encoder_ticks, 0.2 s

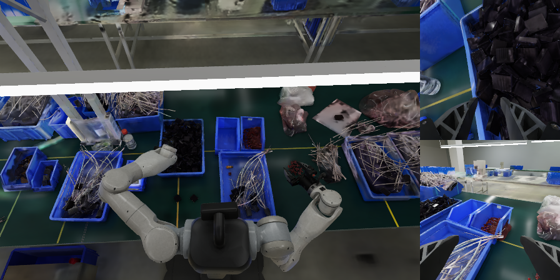R joints -97 -73 149 -119 -1 40 82, 359 -401 275, 88 37 -28, 39 -92 1, 82. L joints 158 44 -135 -95 -113 31 37, 560 282 148, 59 16 -79, -27 -88 -38, 31. Camera -157 36 1321, 56 -2 -83, -4 -100 -1
943,1216,3749,695,2042,2502,2984,82,3849,2550,514,962,762,2401,2464,31

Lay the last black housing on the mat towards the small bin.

943,1216,3749,695,2042,2502,2984,82,3893,2609,482,1093,679,2412,2446,32
